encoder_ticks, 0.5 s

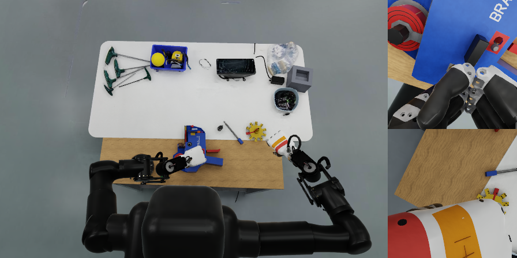R joints 17 -77 43 99 -115 0 13, 344 -368 187, -10 18 -98, 86 51 0, 29, tips -41 126 185, -43 176 202, -46 125 145, -65 132 133, -87 137 128. L joints -48 8 -4 -90 130 -25 17, 284 -34 78, -17 -8 -98, 45 -89 -1, 26, tips 36 107 196, 39 168 208, 41 119 149, 61 124 139, 84 127 136. Camera 79 -25 1306, 29 1 -96, 4 -100 0
2240,1169,2532,3177,743,2050,2197,29,-41,126,185,-43,176,202,-46,125,145,-65,132,133,-87,137,128,1506,2142,2003,1022,3523,1768,2242,26,36,107,196,39,168,208,41,119,149,61,124,139,84,127,136

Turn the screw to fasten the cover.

2240,1169,2532,3177,743,2050,2197,34,-41,126,185,-43,176,202,-46,125,145,-65,132,133,-87,137,128,1500,2130,2028,1054,3522,1803,2247,32,36,107,196,39,168,208,41,119,149,61,124,139,84,127,136
